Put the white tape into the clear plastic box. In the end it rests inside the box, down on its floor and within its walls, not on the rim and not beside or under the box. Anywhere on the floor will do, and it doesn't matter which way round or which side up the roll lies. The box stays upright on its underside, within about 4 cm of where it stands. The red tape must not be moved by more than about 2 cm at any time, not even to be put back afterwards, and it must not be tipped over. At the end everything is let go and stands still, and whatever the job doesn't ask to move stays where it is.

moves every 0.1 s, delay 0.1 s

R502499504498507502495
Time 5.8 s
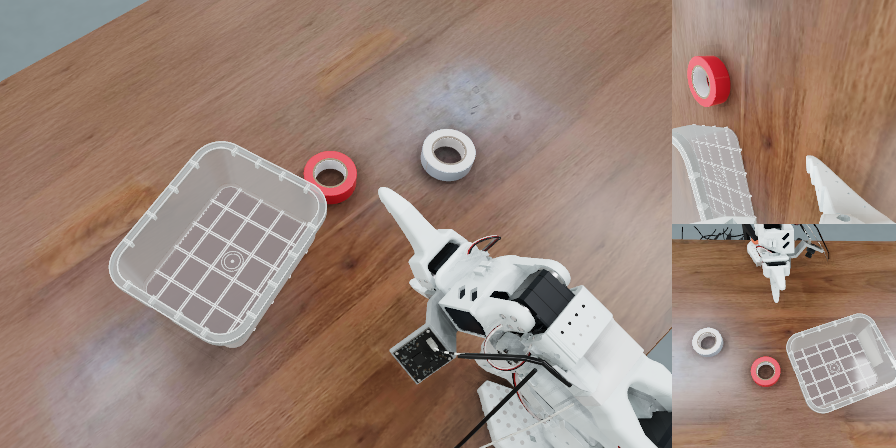C563 R514626303456580542559561447114

R505498509495515504495
R509495514493524506487
R512493518491530508489
R514492522491534510481
R515493524491536511486
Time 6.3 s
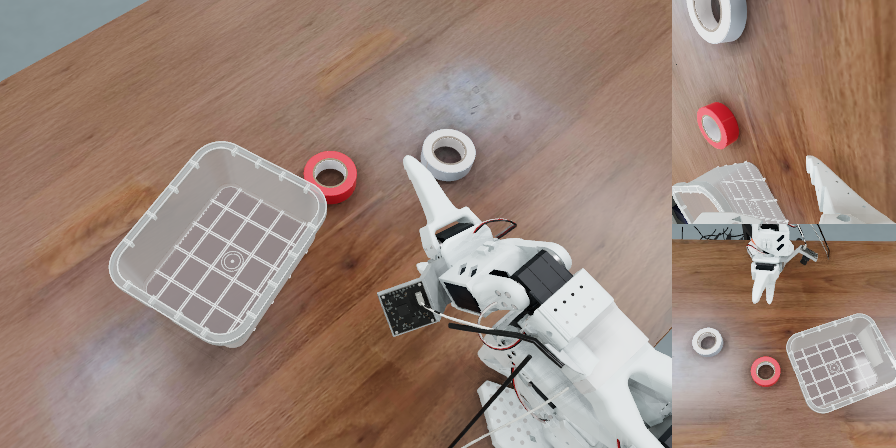C563 R518624309465581547529557423098

R516493525491537511479
R516493525491537511486
R516495526491537512479
R516497526492537512485
R516499526492536513479
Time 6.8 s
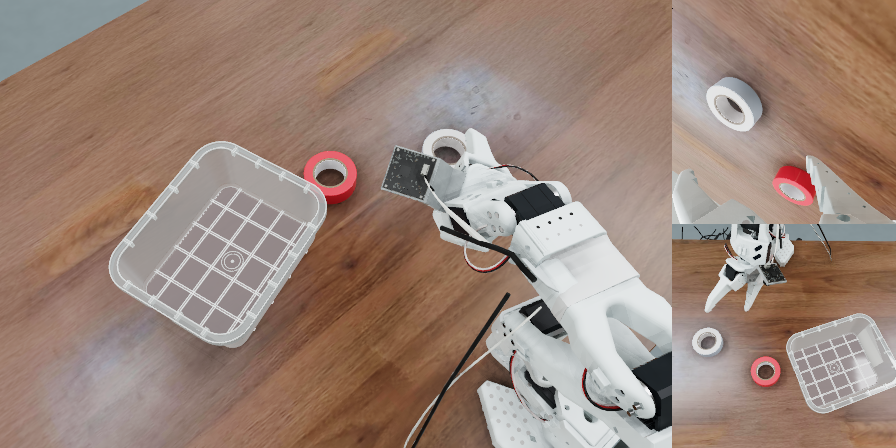C563 R525621322480584550461540417067

R516500526492536513486
R515504525490536513480
R514506525490536513487
R511509521490533511486
R509510517491530510492
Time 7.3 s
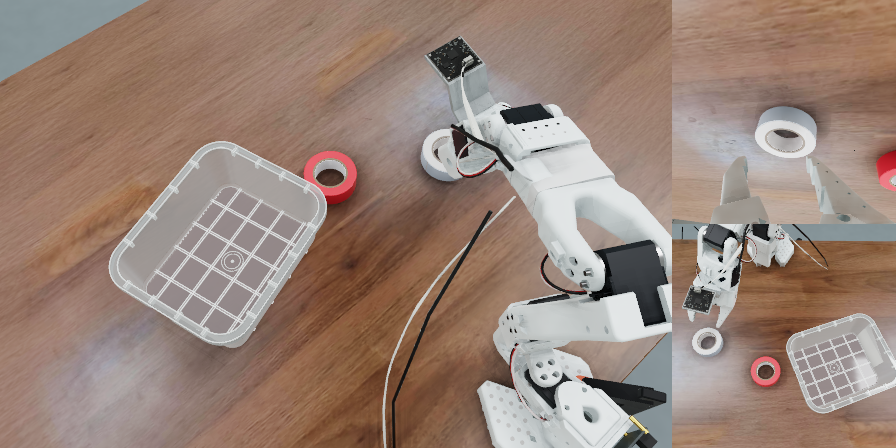C563 R532623335491589544411512456038

R509510509490524507493
R509508505491520505500
R505504503496510502500
R500500501500500500500
R501500500
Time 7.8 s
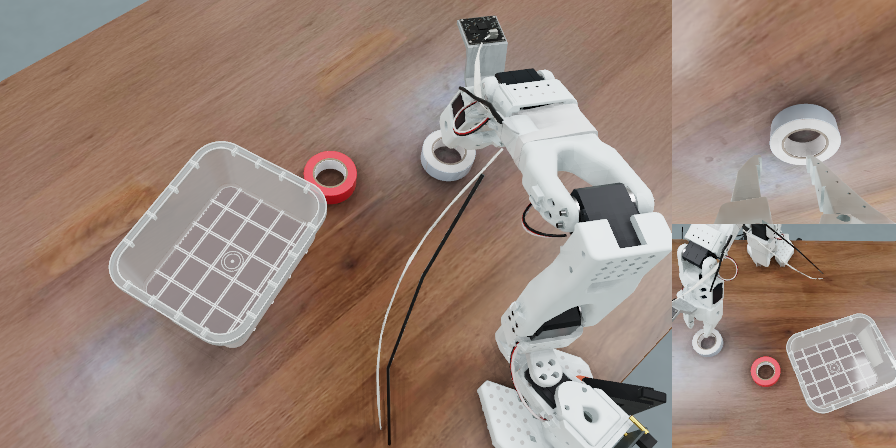C563 R534626339494593535401499486030

hold
R502501500
R502501500
R502501500
R502500501
R502500501
R502501500
R502501500
R502500501
R502500501
R502501500
hold
R503508502
R505515505499502500500
R505520503498502500500
R506520502498502500500
R503511500499501500471
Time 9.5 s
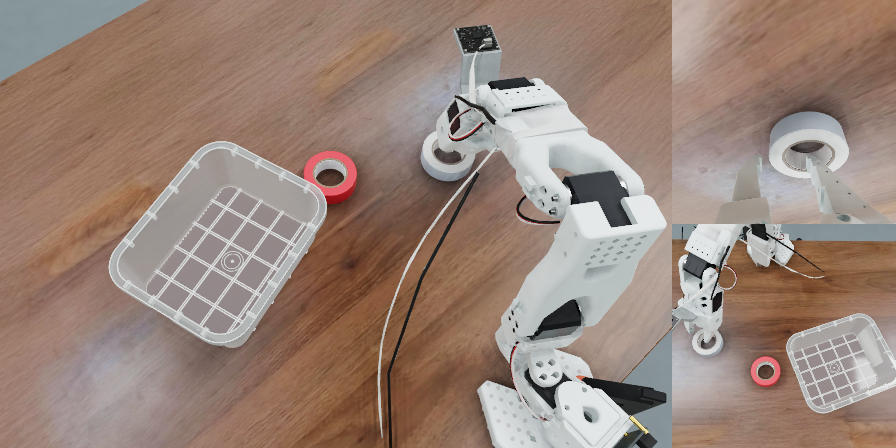C563 R534631341495594535401500486030

R500501500500500500471
R500499501501500500484
R501501500500500500488
R502500500500501500488
R503500500500501500488
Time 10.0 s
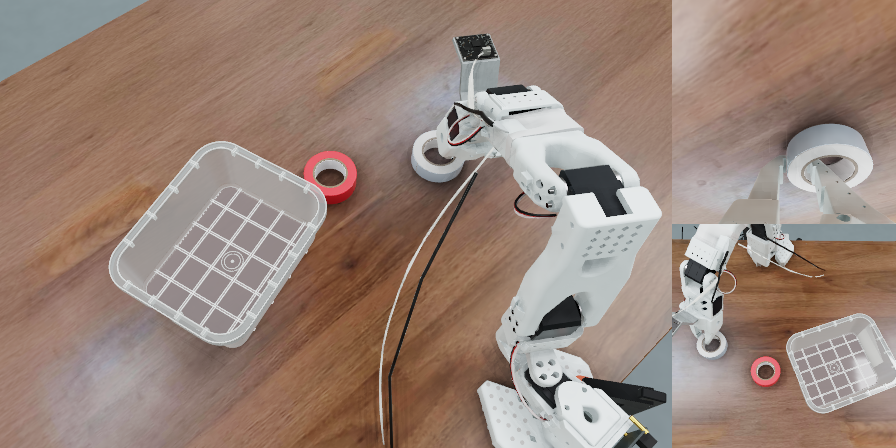C563 R534633341495594534401500486013

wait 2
R500491500501500500490
R499483500502499500490
R491475498503496500490
R483471496503492500490
R475471494504488501490
R472473493504486501490
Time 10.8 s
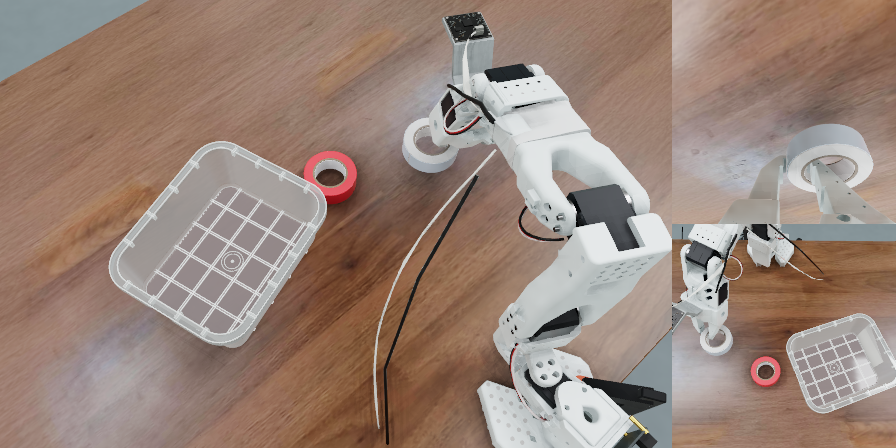C563 R529623338492593535402500478013

R483486496502492500490
R497498500
hold
hold
hold
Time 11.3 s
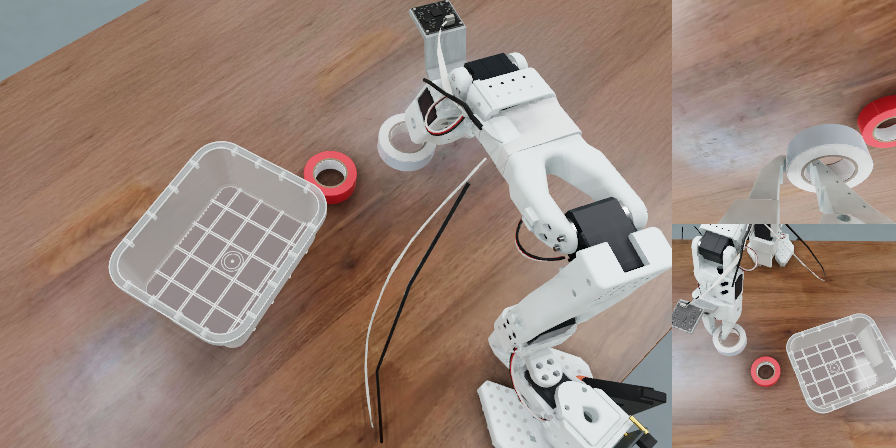C563 R524619337488593535405500469013

hold
R490494497500495500490
R479489492499490500490
R464484486500482500490
R455482482500478500490
R448486478500475500490
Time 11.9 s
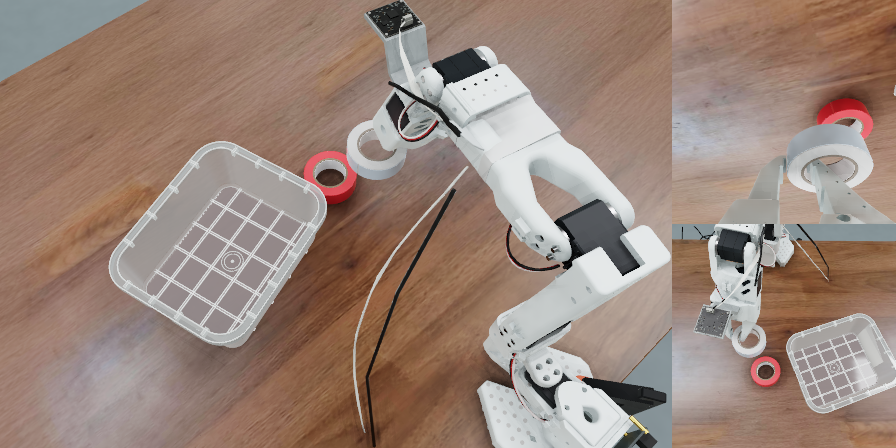C563 R513614332482593532413500451013

R445493476500474500490
R446504474499475499490
R447511476499477499490
R457521481499483499490
R467527486500488500490
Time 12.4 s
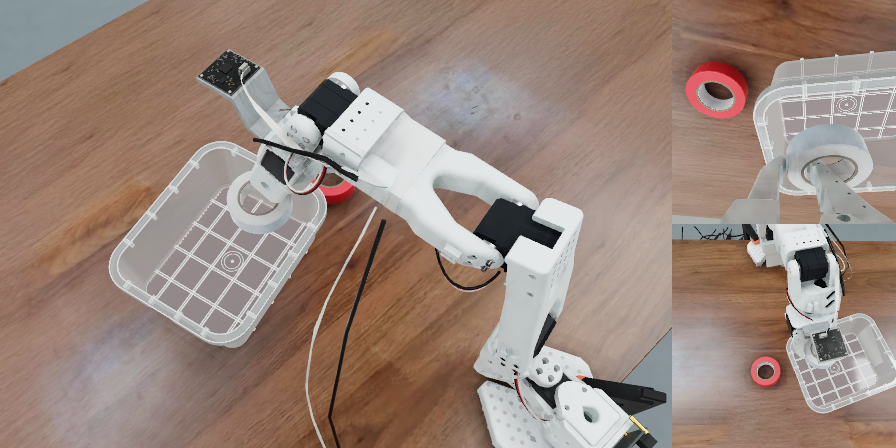C563 R485615319470593520443500418013

R478530493500494500490
R485529495499496499490
R491523499
R494518500
R495513500500499501490
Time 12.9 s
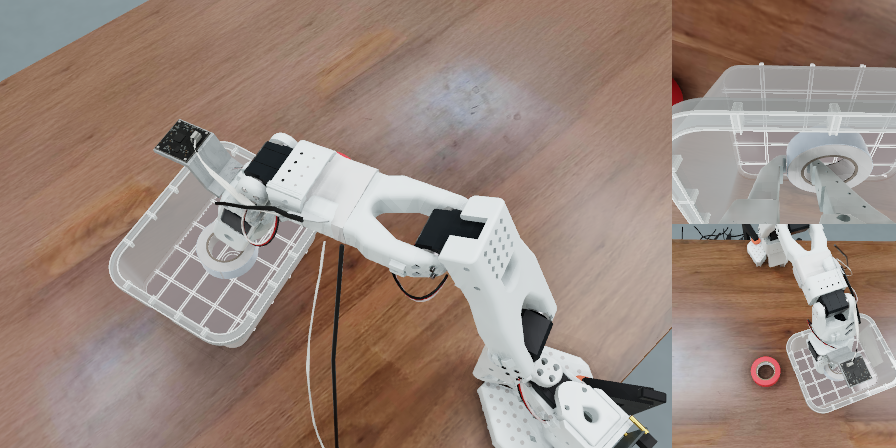C563 R476628316471594516451500413013

R496513499
R497506497
R498500495500498499490
R498498496
R499500497
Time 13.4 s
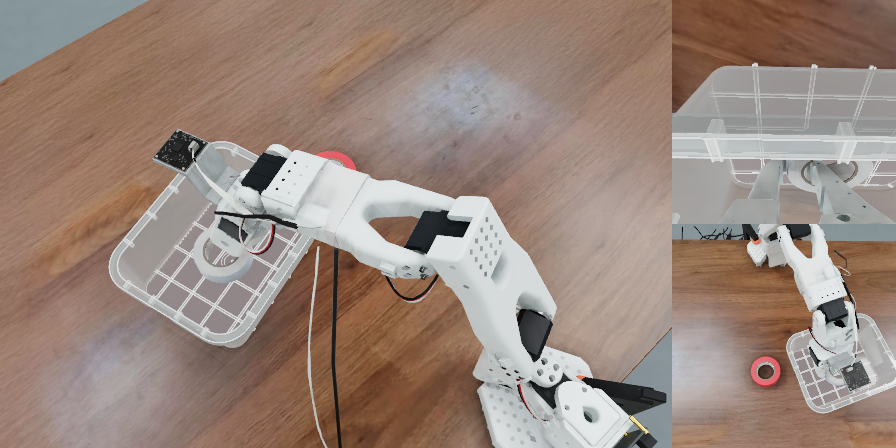C563 R475632316470594516452500412013

hold
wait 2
R499499499500499500514
R498500497500499500513
R501493498500500500510
R503484499
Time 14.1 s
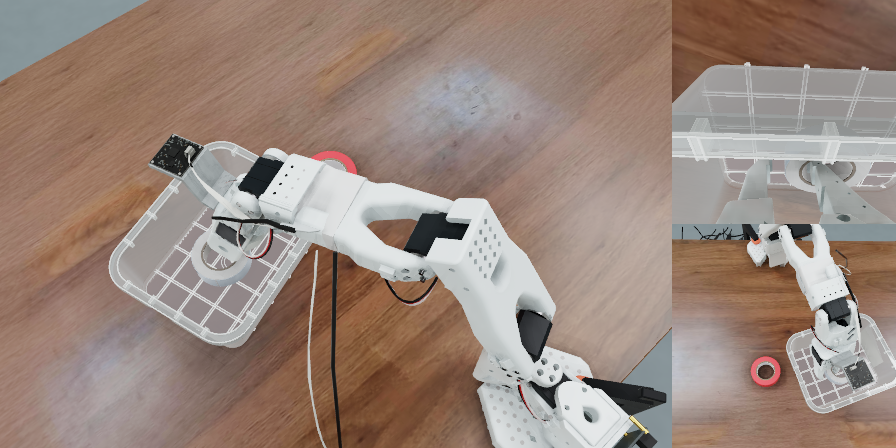C563 R474630315469594516453500412025

R508473497
R511466496
R518462492500500499509
R524462487500500500509
R525473484499499499513
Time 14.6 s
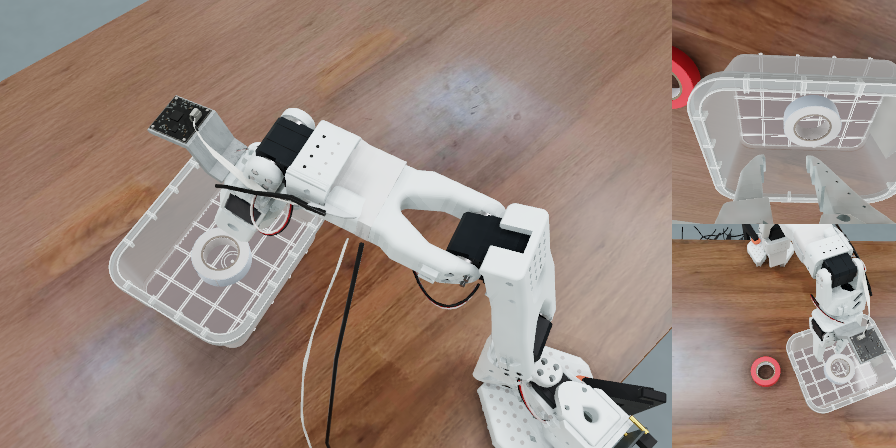C563 R480614312468593517453500412030

R525485483498499496508
R512494490499499498505
R499498498501499501500
R498501499
R499501499
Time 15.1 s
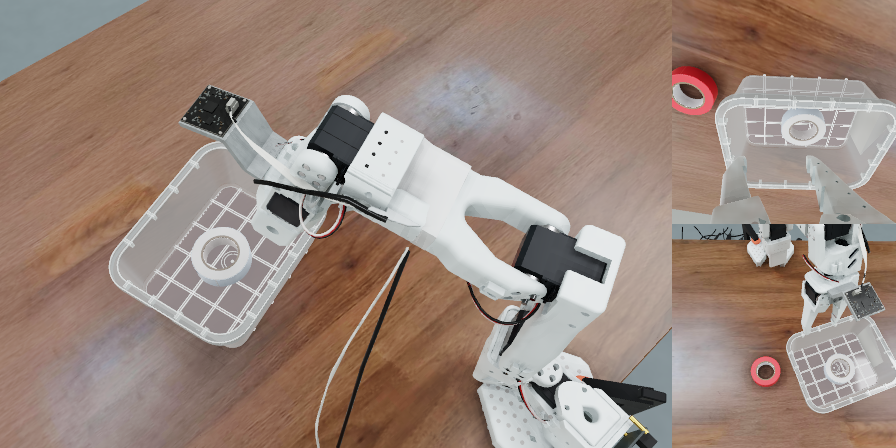C563 R487607307469594516454500411040

R500502499
R500502499
hold
hold
hold
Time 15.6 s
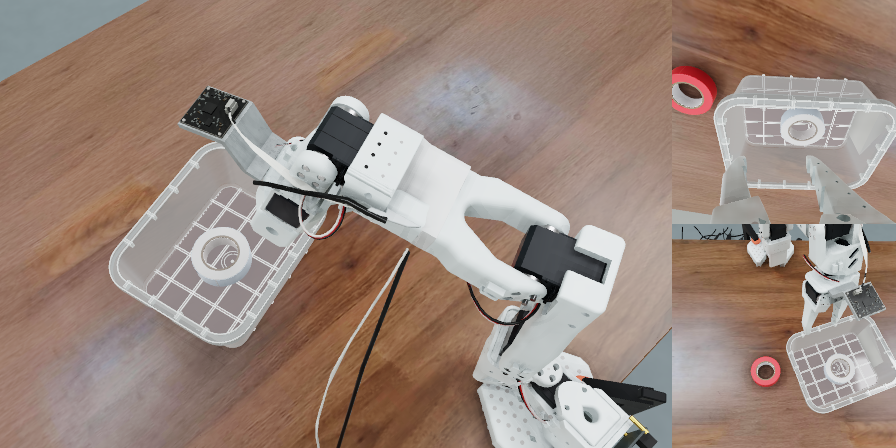C563 R487607307469594516454500411040

hold
hold
hold
hold
hold
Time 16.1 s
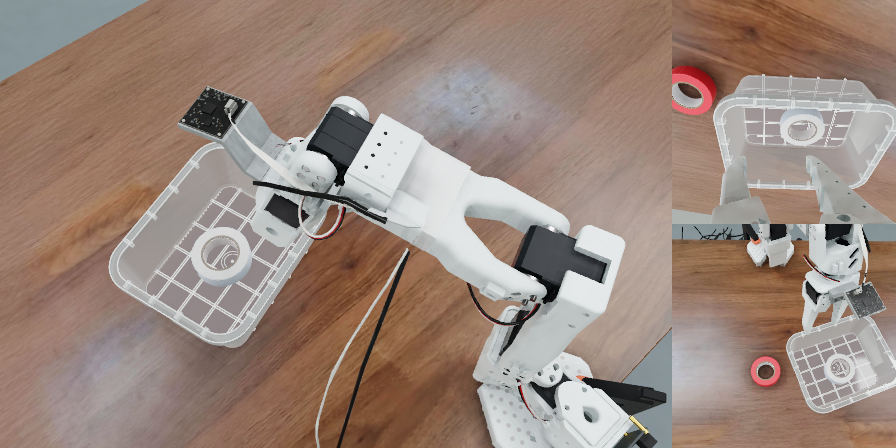C563 R487607307469594516454500411040

hold
hold
hold
hold
hold
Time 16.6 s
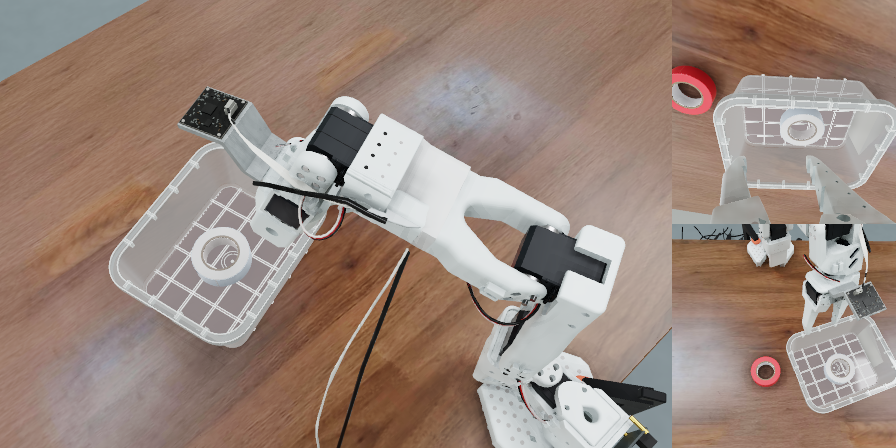C563 R487607307469594516454500411040

done
